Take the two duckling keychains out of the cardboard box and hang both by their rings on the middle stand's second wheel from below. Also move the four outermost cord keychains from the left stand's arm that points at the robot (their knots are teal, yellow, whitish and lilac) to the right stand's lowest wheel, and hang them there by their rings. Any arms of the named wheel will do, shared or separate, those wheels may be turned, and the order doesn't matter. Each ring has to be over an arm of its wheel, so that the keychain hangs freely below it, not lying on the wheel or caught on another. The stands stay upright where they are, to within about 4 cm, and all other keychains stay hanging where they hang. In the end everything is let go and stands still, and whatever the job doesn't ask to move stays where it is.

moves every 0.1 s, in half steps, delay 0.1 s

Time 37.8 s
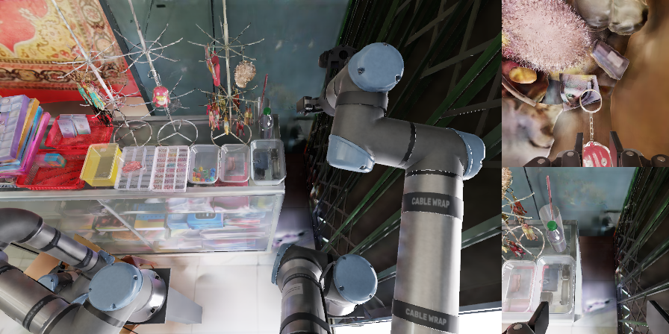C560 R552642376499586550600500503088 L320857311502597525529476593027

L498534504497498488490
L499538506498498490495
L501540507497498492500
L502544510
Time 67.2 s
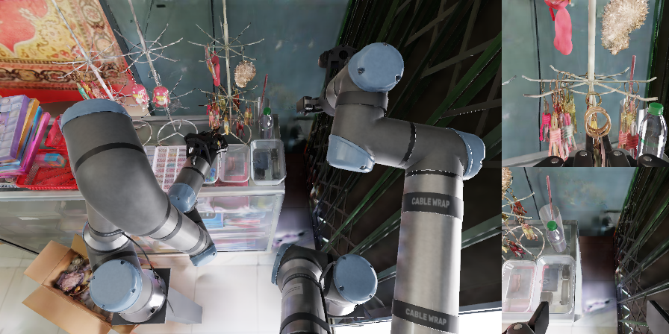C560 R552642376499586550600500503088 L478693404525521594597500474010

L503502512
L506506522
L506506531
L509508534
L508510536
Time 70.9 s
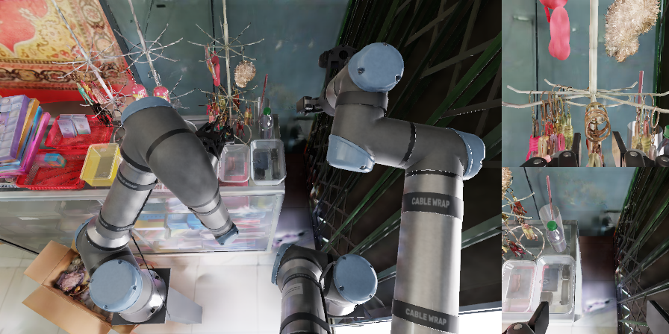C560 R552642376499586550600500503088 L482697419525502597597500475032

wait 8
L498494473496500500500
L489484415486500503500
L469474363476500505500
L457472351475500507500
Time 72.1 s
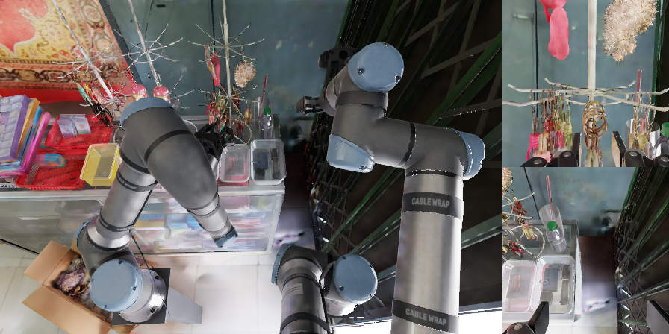C560 R552642376499586550600500503088 L481696413525506597597499475032

L459478382482500506500
L468486423490500504500
L479492458495500502500
L489496480
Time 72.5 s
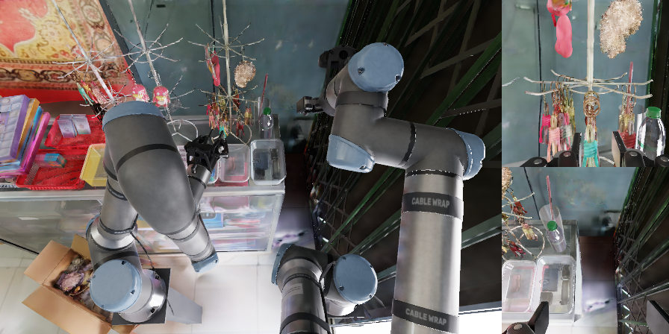C560 R552642376499586550600500503088 L477694400525513596597500475032

L495498491
L497498497
hold
hold
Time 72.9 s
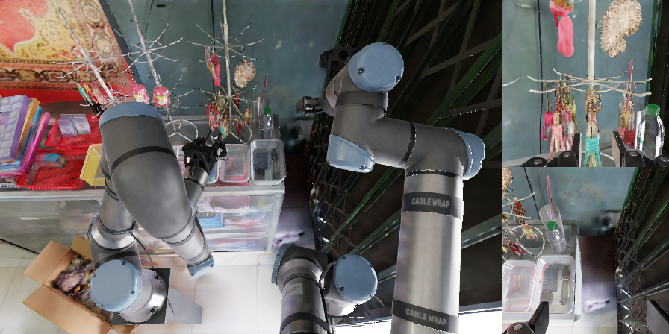C560 R552642376499586550600500503088 L476693399525514596597500475032

hold
hold
hold
hold
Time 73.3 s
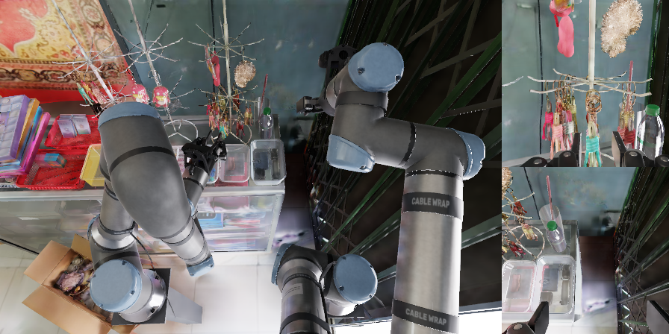C560 R552642376499586550600500503088 L476693399525514596597500475032

hold
hold
hold
hold
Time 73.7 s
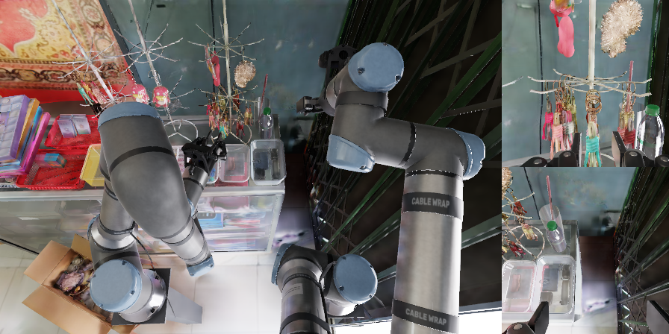C560 R552642376499586550600500503088 L476693399525514596597500475032

hold
hold
hold
hold
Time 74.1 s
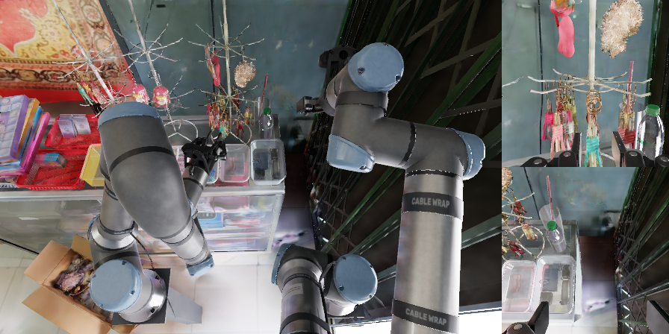C560 R552642376499586550600500503088 L476693399525514596597500475032

done
